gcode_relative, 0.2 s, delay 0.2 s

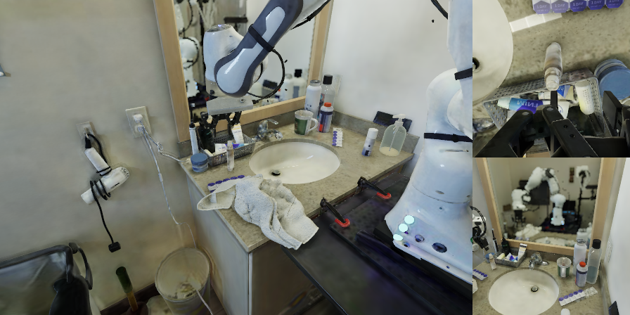R 568 246 167, 21 -9 -97, 29 96 -3, 50. Camera -103 602 523, 73 -45 -52, -54 -84 -3

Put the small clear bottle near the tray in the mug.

G91 G1 X-0.4 Y-5.3 Z1.9 A-0.2 B-0.3 C0.1 S49.8
